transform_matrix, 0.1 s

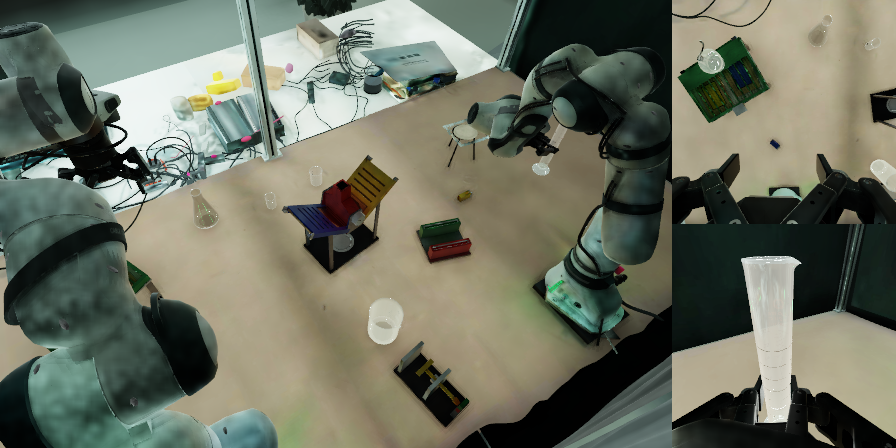R 386 -794 157, -42 -81 -41, -88 47 -2, 31. L 514 494 498, -6 0 -100, -4 -100 0, 88. Camera -189 381 1154, 52 -29 -80, -49 -87 0
right matrix: -0.208 -0.882 -0.424 0.386 -0.349 0.472 -0.810 -0.794 0.914 -0.020 -0.406 0.157; gripper: 0.031
left matrix: 0.997 -0.040 -0.060 0.514 -0.040 -0.999 -0.001 0.494 -0.060 0.003 -0.998 0.498; gripper: 0.088

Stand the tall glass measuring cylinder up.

right matrix: -0.202 -0.878 -0.434 0.387 -0.366 0.478 -0.798 -0.790 0.908 -0.002 -0.418 0.155; gripper: 0.000
